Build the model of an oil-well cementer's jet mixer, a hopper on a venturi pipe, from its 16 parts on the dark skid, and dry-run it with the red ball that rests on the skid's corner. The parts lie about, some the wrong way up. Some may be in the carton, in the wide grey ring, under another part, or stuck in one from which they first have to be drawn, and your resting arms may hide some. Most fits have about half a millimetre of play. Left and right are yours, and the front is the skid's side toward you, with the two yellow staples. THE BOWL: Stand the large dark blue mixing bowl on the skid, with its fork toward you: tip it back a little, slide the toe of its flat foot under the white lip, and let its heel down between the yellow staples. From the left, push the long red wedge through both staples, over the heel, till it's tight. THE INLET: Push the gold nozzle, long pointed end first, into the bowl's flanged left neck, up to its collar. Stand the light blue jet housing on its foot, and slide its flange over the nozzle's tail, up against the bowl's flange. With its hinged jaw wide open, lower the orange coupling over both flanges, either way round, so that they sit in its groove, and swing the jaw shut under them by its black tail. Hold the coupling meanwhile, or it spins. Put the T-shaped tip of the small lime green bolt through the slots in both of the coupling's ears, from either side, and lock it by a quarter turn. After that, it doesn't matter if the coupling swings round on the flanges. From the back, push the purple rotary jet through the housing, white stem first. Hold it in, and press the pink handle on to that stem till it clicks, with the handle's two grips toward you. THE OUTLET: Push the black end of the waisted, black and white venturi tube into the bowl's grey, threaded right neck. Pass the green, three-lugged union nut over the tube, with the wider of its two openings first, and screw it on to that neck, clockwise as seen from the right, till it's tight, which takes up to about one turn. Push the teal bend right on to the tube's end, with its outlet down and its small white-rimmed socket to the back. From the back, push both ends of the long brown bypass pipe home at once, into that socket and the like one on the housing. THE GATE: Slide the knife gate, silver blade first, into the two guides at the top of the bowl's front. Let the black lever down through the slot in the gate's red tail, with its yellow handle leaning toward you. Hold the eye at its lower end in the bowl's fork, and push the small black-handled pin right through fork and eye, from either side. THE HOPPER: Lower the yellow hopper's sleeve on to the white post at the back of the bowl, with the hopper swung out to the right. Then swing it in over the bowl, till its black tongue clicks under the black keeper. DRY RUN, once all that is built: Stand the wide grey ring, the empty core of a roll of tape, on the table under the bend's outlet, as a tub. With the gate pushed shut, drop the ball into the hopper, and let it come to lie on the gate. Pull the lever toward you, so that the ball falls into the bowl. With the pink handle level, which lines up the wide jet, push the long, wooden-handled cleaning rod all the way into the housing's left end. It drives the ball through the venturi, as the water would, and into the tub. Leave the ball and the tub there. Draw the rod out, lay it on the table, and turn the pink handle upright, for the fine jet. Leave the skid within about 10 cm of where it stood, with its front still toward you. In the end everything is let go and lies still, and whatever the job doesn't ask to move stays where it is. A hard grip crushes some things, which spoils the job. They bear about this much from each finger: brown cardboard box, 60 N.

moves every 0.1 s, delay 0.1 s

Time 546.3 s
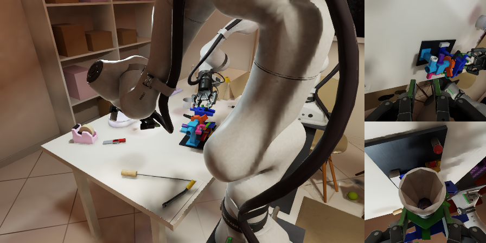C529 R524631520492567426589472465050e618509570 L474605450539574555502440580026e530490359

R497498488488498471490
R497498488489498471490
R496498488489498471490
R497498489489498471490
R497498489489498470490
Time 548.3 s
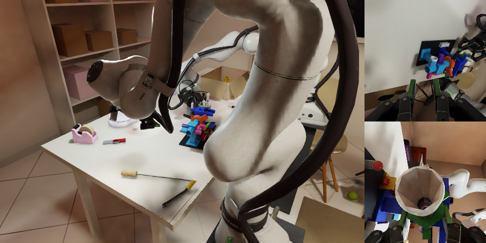C529 R524631520538511408517402496050e594555583 L474605450539574555502440580026e530490359

R496499489501499496490
R498500495500500498490
R500500500500500500490
R500500500500500500522
R500500500500500500522
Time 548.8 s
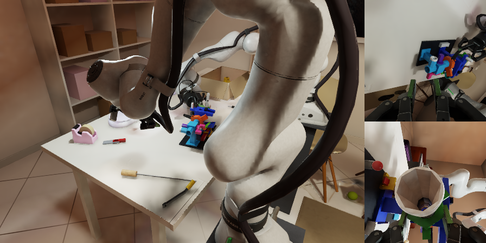C529 R524631520538511408517401496050e594555583 L474605450539574555502440580026e530490359

R500500500500500500522
R501500501500500499516
R502501502500500499507
R502501502
R503501502
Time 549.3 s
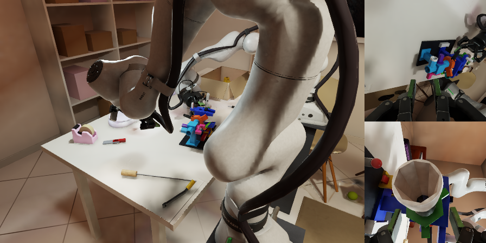C529 R523631520537510408517402496073e594555583 L474605450539574555502440580026e530490359

R503501501
R503500500
R503500500
R502499500
R502499500
R499498508
R496497515
R490496528
R485494539
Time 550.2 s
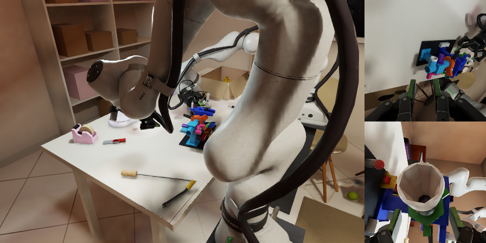C529 R523631521536510407517402496072e594556584 L474605450539574555502440580026e530490359

R486496537
R499497538506497502500 L509500511500504503473
R512498538512497504500 L519500521500507507473
R522495538516496505500 L527500529500509509476
R529489540519497507500 L527500530500511511486
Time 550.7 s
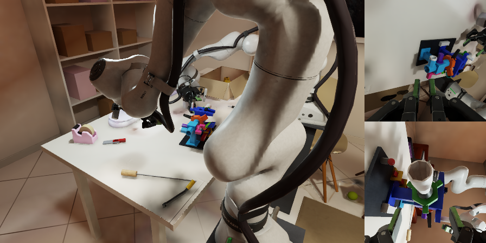C529 R520630535535514407518402492072e596557588 L477606453539575553506440580008e531490359

R532486541521498508500 L525500526500512512500
R535485541521498509500 L521500520500513513500
R537485541521499509500 L518499517500513514500
R538486541521499509500 L517499517500514514500
R538487541520499509500 L517498517500513514500
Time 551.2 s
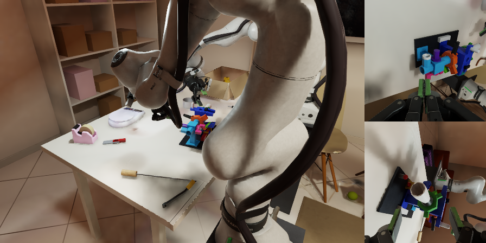C529 R528626549535537414526408471072e602538588 L485606463536581546527443577000e532489362

R539487541520499509500 L518497517500514513500
R538486541520499509500 L518497517500514514500
R537486540520499509500 L517497517500514513500
R537485541520499509500 L517498518501514514500
R537485541520499509500 L517498519501514514500
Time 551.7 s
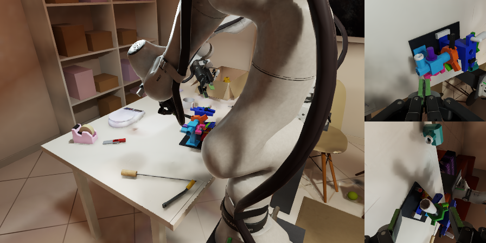C529 R538623565531558425534419451072e613519585 L492606470532586540549449571000e534489363

R536485540520499509500 L516499518500513513500
R535484540520499510500 L516500519500514513500
R535484540520499510500 L516500520500514513500
R534483539519499510500 L515501520500514513500
R534483539519498509500 L516501521499514513500
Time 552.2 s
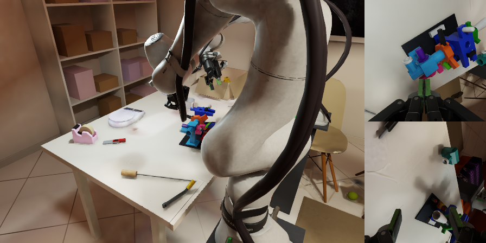C529 R548620579525575439539434436072e625507581 L499606476526590536566457561000e535489365

R534483539519498509500 L515501522499514513500
R532483538519498509500 L515501522499514512500
R532483538519498510500 L516501523499514511500
R532482538519498510500 L516501523498514511500
R532482537519498510500 L516501523498514511500
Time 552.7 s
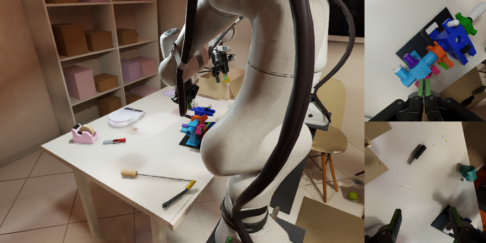C529 R559615596518590460545456422072e640497575 L506606483518594529584470545000e536490369

R532482538518498510500 L516501524498514511500
R532482538518499509500 L517501525497513510500
R531482538518499509500 L517500525497513510500
R531482539518500509500 L518500525497513509500
R531481540519500509500 L519500524496513509500
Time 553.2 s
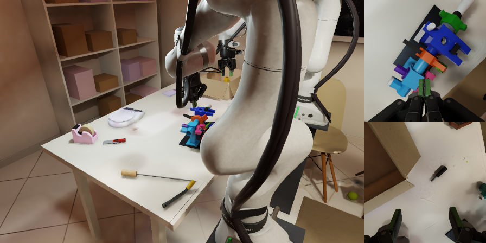C529 R569611610509598482550480416072e655491570 L512606491511597523595483526000e536491375

R531481539518501509500 L519500523495512508500
R523485526513501507500 L521499525494515509500
R515488514508501505500 L524499528493517510500
R508492506504500503500 L527499532493519512500
R503494504503500502500 L528499534493520512500
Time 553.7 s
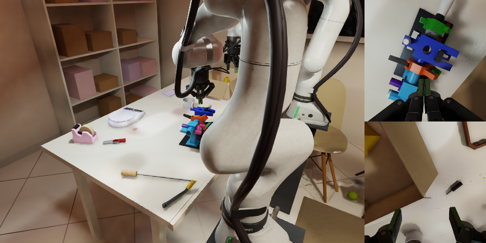C529 R577608621502600498551497414072e666489565 L520606499504599516600495505000e536493383

R502495504 L529503535493521512500
R501495504 L528506536493521512500
R501495503 L525518534493518511500
R501496502 L523527532494516509500
R501497501 L519532528494514507500
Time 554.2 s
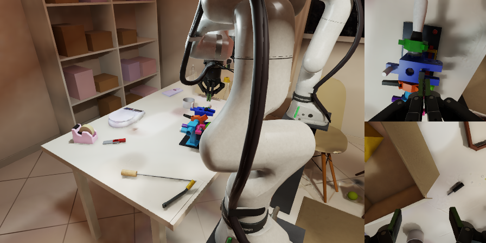C529 R577607622501600500551499414072e668489564 L531609510493599509597509478000e537497394

L514533523495510505500
L509529518497507504500
R499501499 L506523514498505503500
R499501499 L504517511499504503500
L504512510500504502500
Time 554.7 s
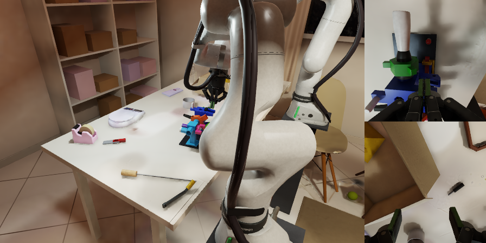C529 R578606622500600500551500414072e669489564 L535622516489599504594512467000e538504406

L503506509501503502500
L502504508
L501504507
L500505507
L499507506
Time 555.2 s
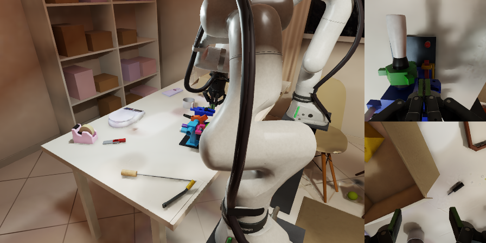C529 R578606622500600500551500414072e669489564 L536625517488599503593513465000e538506409

L499507506
L499505506
L499502506
L499499506
L499497505
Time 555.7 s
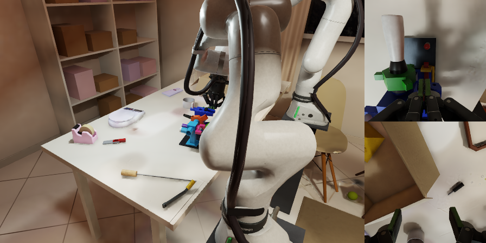C529 R578606622500600500551500414072e669489564 L536628517488599503593512465000e538507410

L499497505
L500497504
L500498502
hold
hold
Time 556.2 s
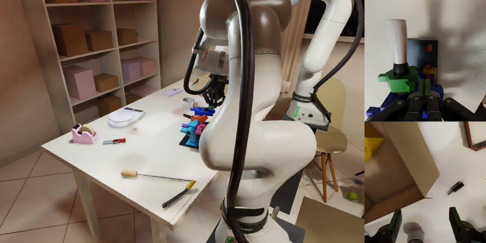C529 R578606622500600500551500414072e669489564 L535628519487599505592514464000e538508411

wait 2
L499499502
L498498505
L498498506
L497497506499500498500
L495497505498500496500
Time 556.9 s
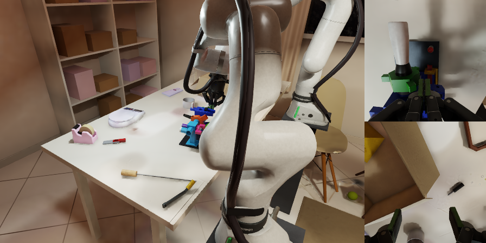C529 R578606622500600500551500414072e668489564 L535627520487599506592515464000e538508411

L495498503498500495500
L494497501496501494500
L495497500496501492500
L497497499495501492500
L498497500495501491500
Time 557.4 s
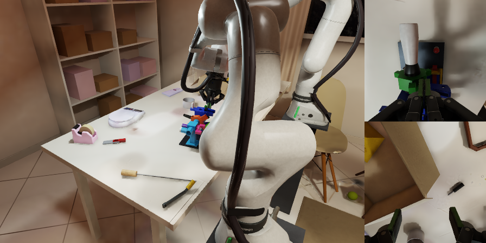C529 R578606622500600500551500414072e668489564 L532625522488599506593513465000e537508411

L499497500495501490500
L501498500495501490500
L500498501496501490500
L500498501496501490500
L500499501496501490500
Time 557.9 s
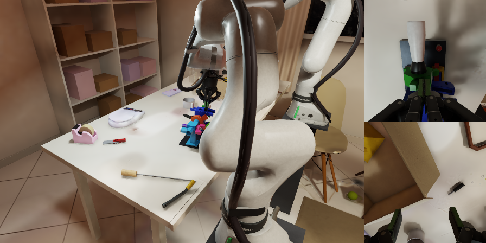C529 R577606622500600500551500414072e668489564 L528624522494600503593506465000e534509412

L500499501495502490500
L500499501495502489500
L500500501495502489500
L500500502496501488500
L500501502496501488500
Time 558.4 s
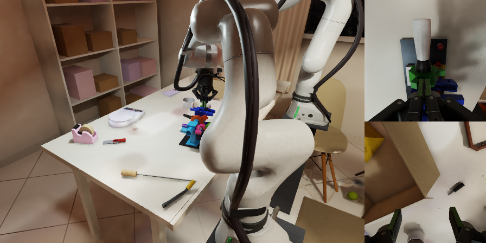C529 R577606622500600500551500414072e668489564 L525623523501600500594499465000e532510413

L501501502496501488500
L501502502496502488500
L501502503496502488500
L502502503496502488500
L502503503496502487500
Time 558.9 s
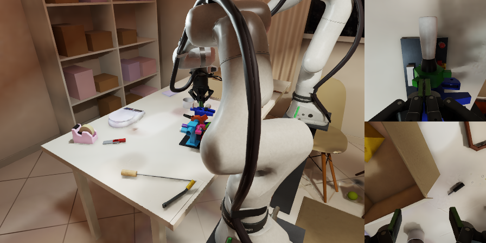C529 R577606622500600500551500414072e668489564 L522624523508600496593491465000e528513415

L502503503496502487500
L503503503496501487500
L505501503497501489500
L507500503498501491500
L509498502499502493500
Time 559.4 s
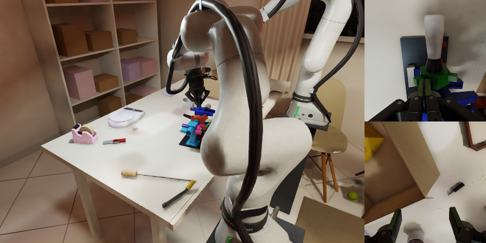C529 R577606622500600500551500414072e668489564 L520626524516599493592483466000e525517418

L510497501499502493500
L510496500499502493500
L509496499499502493500
L506497500500501495500
L504499500500501497500
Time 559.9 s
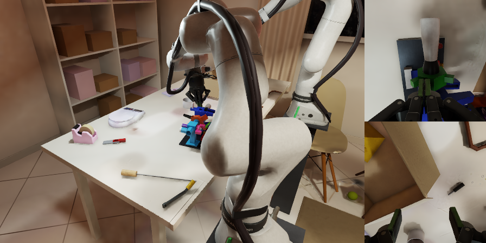C529 R577606622500600500551500414072e668489564 L521626524519598492591479465000e524517419

L502500500
hold
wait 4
L509489497502499506500
L518476495505499511500
L527477491507499518500
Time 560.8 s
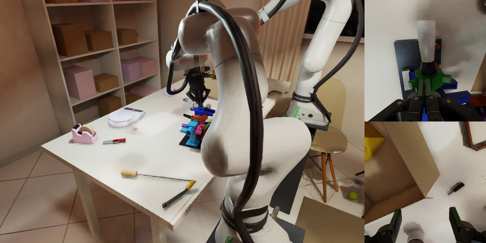C529 R577606622500600500551500414072e668489564 L523625525521597492590478464000e525517418

L530482484509498523500
L528494478509498526500
L522503475509497525500
L511506478508497520500
L504508481508497516500
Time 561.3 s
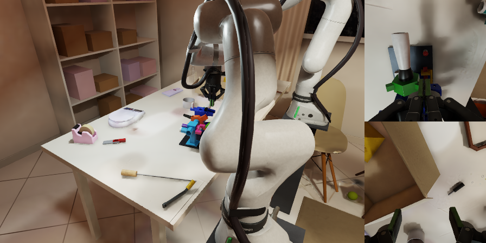C529 R577606622500600500551500414072e668489564 L536622524501600499592499462000e534510414

L497508485507498513500
L495508488506498511500
L496506490506498510500
L497502492505498508500
L496501494505499506500
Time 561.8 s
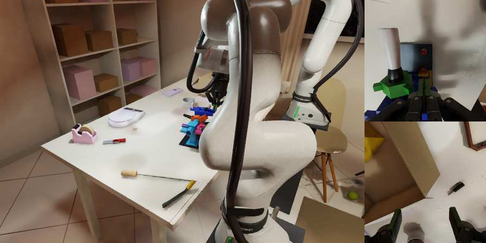C529 R577606622500600500551500414072e668489564 L539627520487599504592513463000e539509412

L494501496505499505500
L492502497504499504500
L491504497504499504500
L493503498504499504500
L494502498504499503500
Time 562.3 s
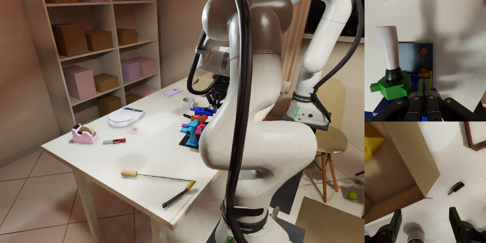C529 R577606622500600500551500414072e668489564 L539629520486599504592515463000e540509412

L495501499504499503500
L496500499504499503500
L496500499504499503500
L496500499503499503500
L497499498503499503500
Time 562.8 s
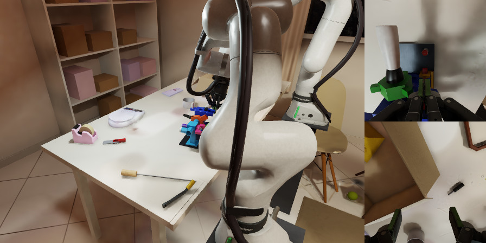C529 R578606622500600500551500414072e668489564 L538630520485599506592516464000e540509412

L498497498
L499496498
L499496497
L499496498
L499497498
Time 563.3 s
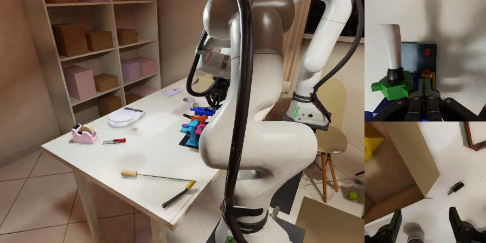C529 R577606622500600500551500414072e668489564 L538630519483598508592519465000e540508411

hold
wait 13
L498501502
L495500504
L494500504
L492498505499500498500
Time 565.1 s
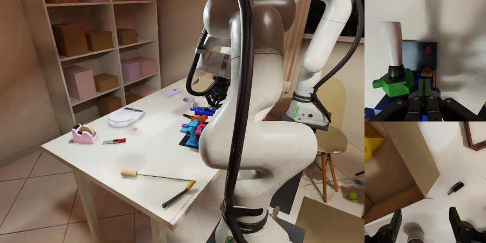C529 R578606622500600500551500414072e668489564 L537629519482598508592519465000e540507410

L492495505498501497500
L493495505498501496500
L493494504497501494500
L491493504496501493500
L491492504496501493500
